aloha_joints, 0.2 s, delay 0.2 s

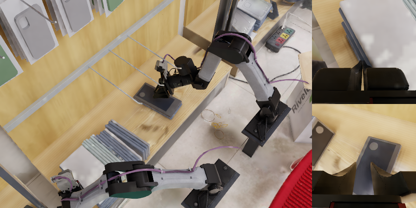R joints 13 131 50 54 -25 4, 445 -11 85, 69 60 -41, 54 -80 -26, 33. L joints 54 152 109 -43 62 74, 383 500 64, 73 -49 -48, -45 -87 19, 0. Camera -104 596 1274, 36 -40 -84, -75 -67 0
[0.950, 2.657, 1.898, -0.746, 1.075, 1.283, 0.00, 0.224, 2.283, 0.866, 0.942, -0.438, 0.074, 0.38]

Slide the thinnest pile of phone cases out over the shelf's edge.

[0.950, 2.657, 1.898, -0.746, 1.075, 1.283, 0.00, 0.211, 2.429, 1.137, 0.839, -0.467, 0.073, 0.37]
